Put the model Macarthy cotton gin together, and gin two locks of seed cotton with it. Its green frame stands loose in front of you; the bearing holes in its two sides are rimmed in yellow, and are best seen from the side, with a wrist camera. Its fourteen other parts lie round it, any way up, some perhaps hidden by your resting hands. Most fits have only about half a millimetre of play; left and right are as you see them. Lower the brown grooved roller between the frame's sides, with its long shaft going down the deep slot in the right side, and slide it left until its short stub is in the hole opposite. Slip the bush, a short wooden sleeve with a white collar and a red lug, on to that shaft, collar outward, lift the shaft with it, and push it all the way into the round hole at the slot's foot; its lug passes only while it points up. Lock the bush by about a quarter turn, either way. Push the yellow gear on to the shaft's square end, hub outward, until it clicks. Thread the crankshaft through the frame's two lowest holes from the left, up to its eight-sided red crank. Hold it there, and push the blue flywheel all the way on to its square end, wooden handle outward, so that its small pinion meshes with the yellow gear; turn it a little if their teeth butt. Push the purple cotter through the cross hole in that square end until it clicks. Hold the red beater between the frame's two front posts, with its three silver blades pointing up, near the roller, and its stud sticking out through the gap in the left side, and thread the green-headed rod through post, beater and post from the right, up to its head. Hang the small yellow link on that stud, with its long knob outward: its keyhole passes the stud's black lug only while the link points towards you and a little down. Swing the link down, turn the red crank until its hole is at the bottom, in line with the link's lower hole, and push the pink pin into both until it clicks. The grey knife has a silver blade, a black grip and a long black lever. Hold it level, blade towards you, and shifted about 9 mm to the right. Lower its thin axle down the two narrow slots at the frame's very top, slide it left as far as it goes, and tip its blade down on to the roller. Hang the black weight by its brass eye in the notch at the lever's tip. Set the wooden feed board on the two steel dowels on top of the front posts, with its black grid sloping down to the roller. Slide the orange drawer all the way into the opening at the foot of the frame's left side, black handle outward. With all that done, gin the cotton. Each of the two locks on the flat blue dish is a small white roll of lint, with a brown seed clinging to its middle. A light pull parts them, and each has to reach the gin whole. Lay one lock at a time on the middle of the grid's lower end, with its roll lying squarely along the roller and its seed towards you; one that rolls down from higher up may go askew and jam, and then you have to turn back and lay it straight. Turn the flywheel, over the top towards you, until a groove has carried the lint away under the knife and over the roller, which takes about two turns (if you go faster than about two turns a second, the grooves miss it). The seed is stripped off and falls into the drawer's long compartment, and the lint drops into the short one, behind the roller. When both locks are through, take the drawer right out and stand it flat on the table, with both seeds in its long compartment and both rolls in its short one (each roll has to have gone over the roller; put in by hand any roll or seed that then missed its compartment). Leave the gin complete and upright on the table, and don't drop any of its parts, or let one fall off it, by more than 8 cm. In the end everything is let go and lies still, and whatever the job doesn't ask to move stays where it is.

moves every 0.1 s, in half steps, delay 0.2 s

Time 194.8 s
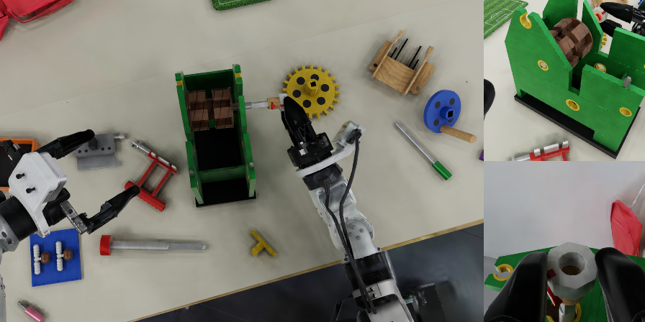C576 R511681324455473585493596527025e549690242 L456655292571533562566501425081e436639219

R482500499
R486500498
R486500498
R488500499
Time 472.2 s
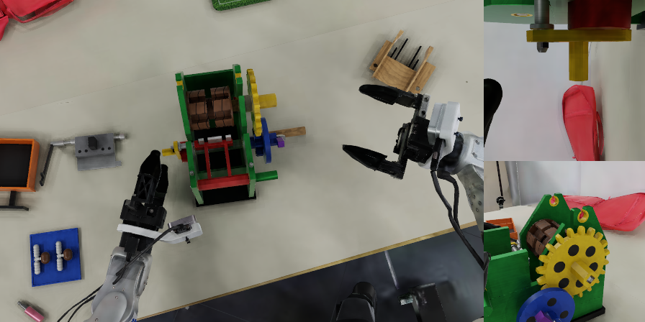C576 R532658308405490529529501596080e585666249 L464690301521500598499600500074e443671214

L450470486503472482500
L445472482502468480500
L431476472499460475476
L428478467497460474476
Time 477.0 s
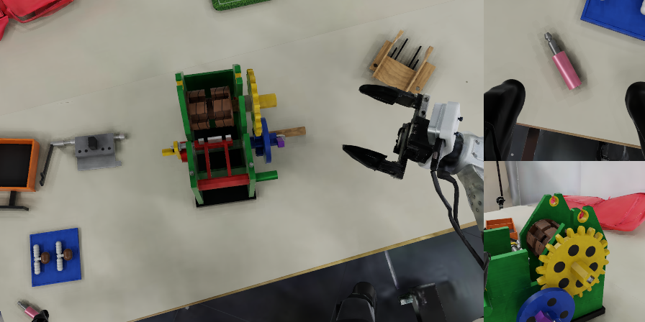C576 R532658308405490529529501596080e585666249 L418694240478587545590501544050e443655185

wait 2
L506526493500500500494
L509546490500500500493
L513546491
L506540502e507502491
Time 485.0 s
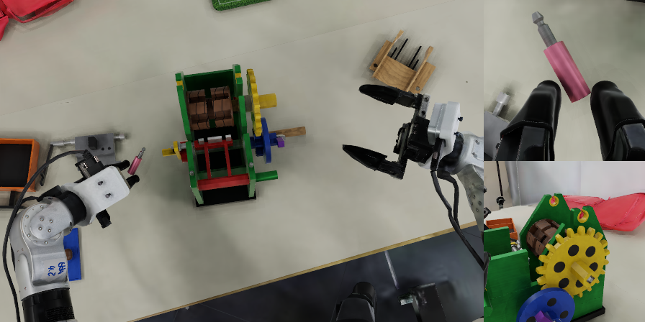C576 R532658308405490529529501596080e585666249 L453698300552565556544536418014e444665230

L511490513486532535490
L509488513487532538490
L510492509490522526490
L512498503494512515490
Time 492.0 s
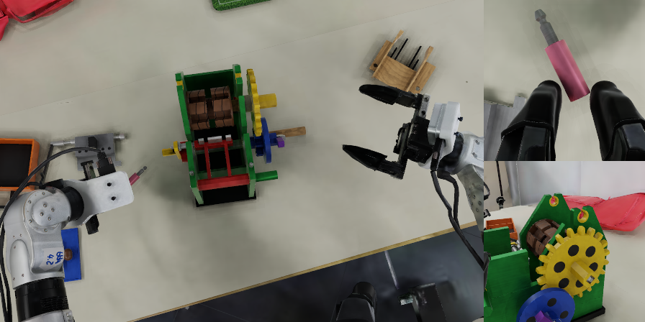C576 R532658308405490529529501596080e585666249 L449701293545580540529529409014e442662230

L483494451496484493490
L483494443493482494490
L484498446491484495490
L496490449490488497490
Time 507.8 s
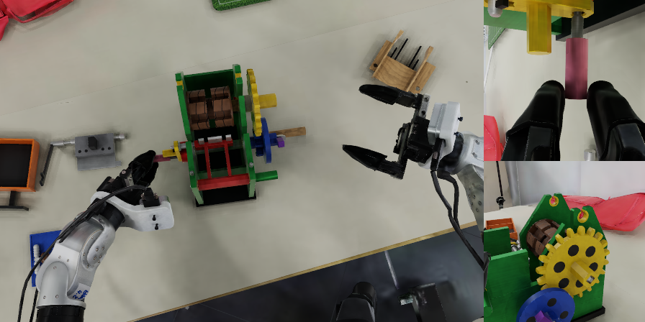C576 R532658308405490529529501596080e585666249 L461696304542543580504587451010e442667222

L482500503500492500490
L483500501500494500490
L487500501
L492500500
L496500499
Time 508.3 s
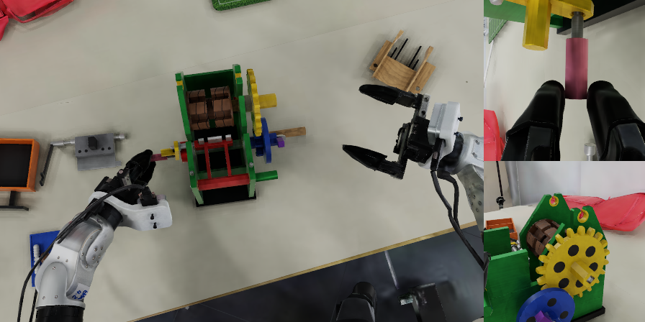C576 R532658308405490529529501596080e585666249 L459696304540543581506587451011e442667222

hold
hold
hold
hold
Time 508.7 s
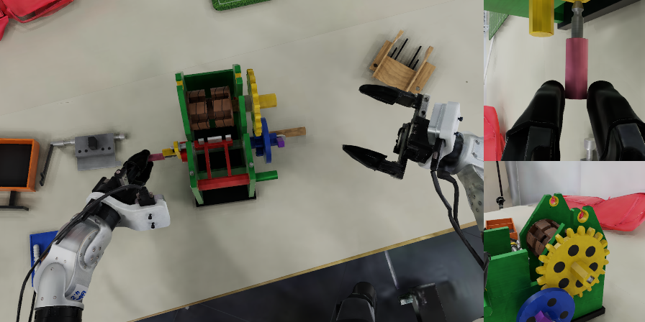C576 R532658308405490529529501596080e585666249 L459696304539543581506587451010e442667222

L501500498
L503500497
L505498497
L508498502
L507498504501500498490
L507500504
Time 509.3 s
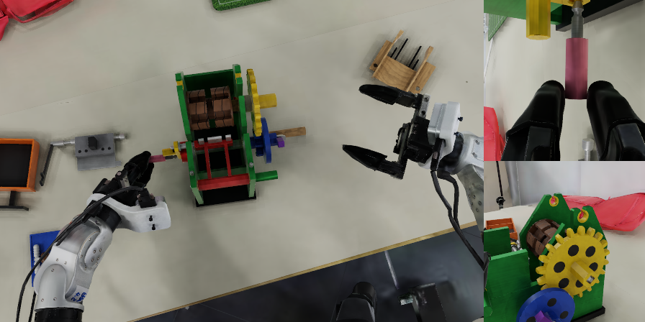C576 R532658308405490529529501596080e585666249 L459696303540543581506587451010e442667222

L510500503
L506500500
L506500500494502498490
L506502500488502497490
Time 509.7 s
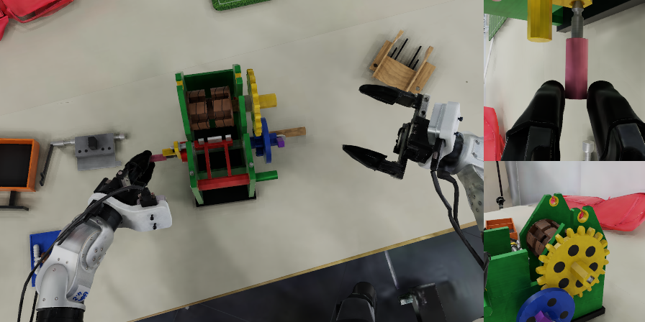C576 R532658308405490529529501596080e585666249 L460696304539543581507587451010e442667222

L503502503486502498490
L501504504486500498490
L500504506492500498490
L503502505
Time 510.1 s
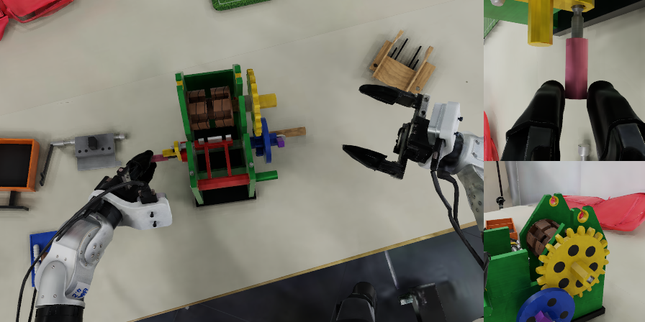C576 R532658308405490529529501596080e585666249 L460696304541548578507583445010e442666223

L503500505506502502490
L505496504512502501490
L506496502515502504490
L505498497517502505490
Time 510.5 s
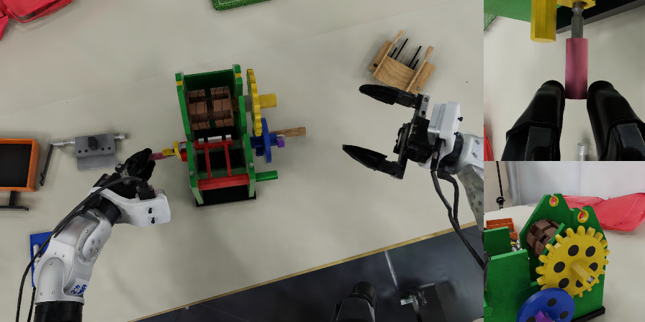C576 R532658308405490529529501596080e585666249 L460696304541547578508584446010e442666223

L507494496519502506490
L505494495517502505490
L505496495513502504490
L505500495510502503490
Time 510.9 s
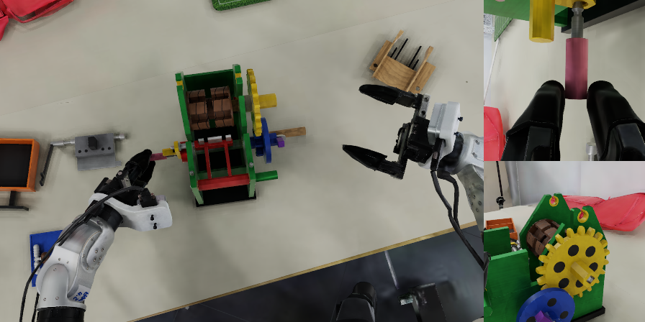C576 R532658308405490529529501596080e585666249 L460696304539539583507589455010e442668221

L507502498502502501490
L506504500496504501490
L505506504487502501490
L503506505484502498490
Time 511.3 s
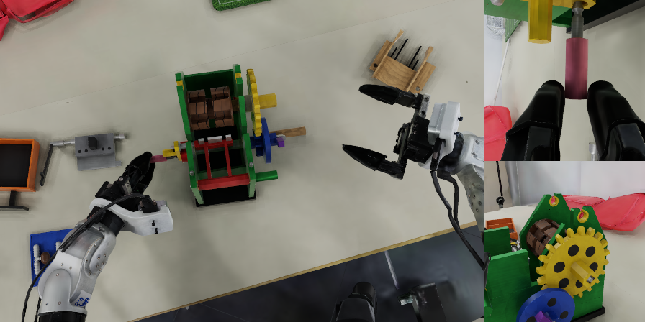C576 R532658308405490529529501596080e585666249 L460696303540537584506590457011e442668221

L505506505488500499490
L507502504494500498490
L510500503
L513496504
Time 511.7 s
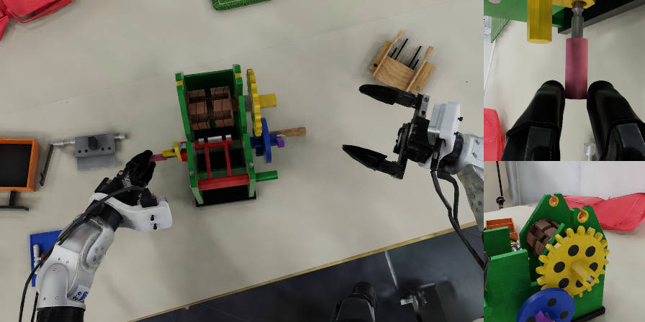C576 R532658308405490529529501596080e585666249 L460696304540543581506587451010e442667222

L512496503
L513496504
L512496503
L510496503
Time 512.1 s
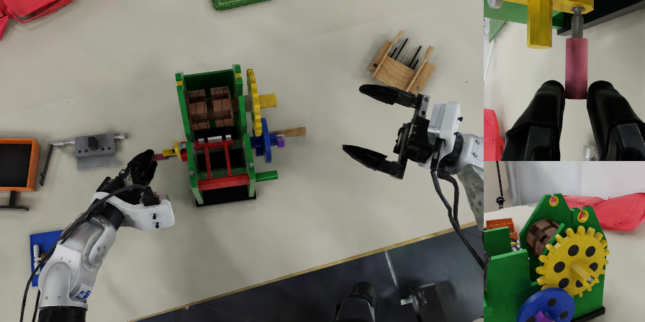C576 R532658308405490529529501596080e585666249 L461696304540543581507587451010e442667222

L508498502
L508498502
L506498502
L506498502
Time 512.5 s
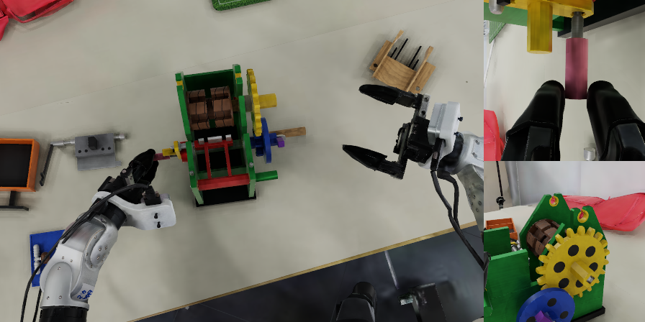C576 R532658308405490529529501596080e585666249 L461696304540543581507587451011e442667222

L506498502
L506498502
L506498502
L506498502
L504498499
L504498499
L504498499
L504500499
L506498502
L507500506
L511500505
L513500504
L515500500
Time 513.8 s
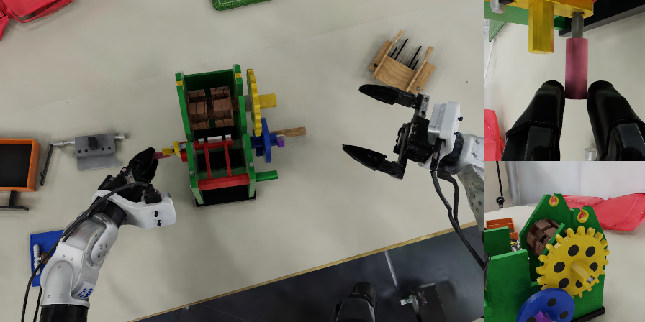C576 R532658308405490529529501596080e585666249 L461696305539543581507587451011e442668222

L513500498
L513500498
L513500498500504500490
L509500498
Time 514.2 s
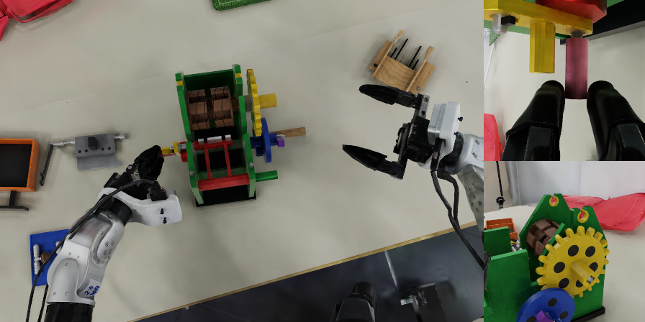C576 R532658308405490529529501596080e585666249 L464696306540542581508587451011e443668223

L507500498
L507500498
L507500498
L507500498
L507500498
L507500498
L506500500
L504500499
L504500499
L504500499
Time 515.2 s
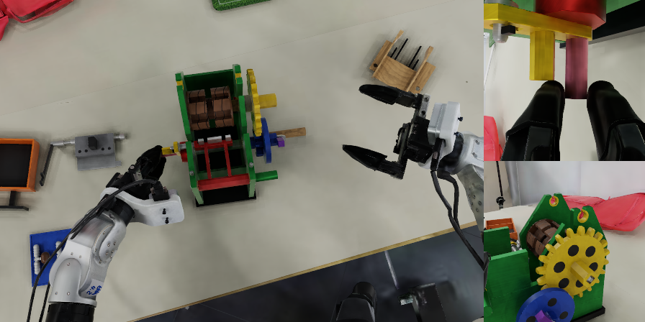C576 R532658308405490529529501596080e585666249 L464696306540543581507587451011e443668223

L504500499
L504500499
L504500499
hold
L502498501
L502498501500500500514
L502500501500500500505
hold
L499496502
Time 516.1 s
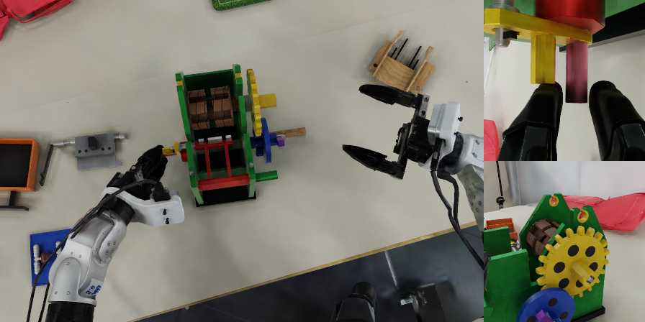C576 R532658308405490529529501596080e585666249 L465696305541544580507586450018e443668223

hold
hold
hold
L476490483
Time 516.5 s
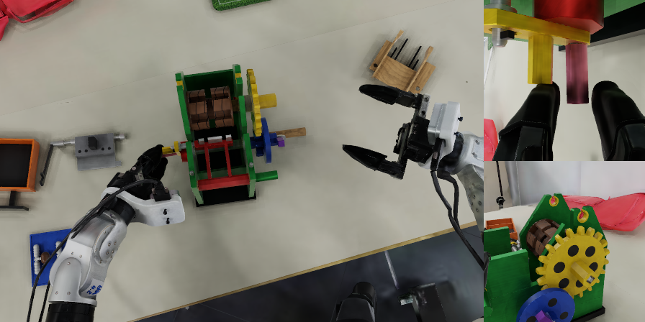C576 R532658308405490529529501596080e585666249 L464696305540543581507586450015e442668223

L454482464
L457482469
L448488485504478487500
L447490489507466477500
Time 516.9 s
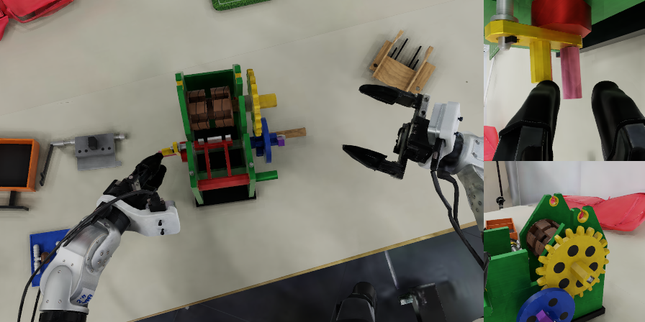C576 R532658308405490529529501596080e585666249 L463693300545542579505587451015e441667219

L444494492506458471534
L446490501508456471534
L445494503508454471522
L442500498504454472505
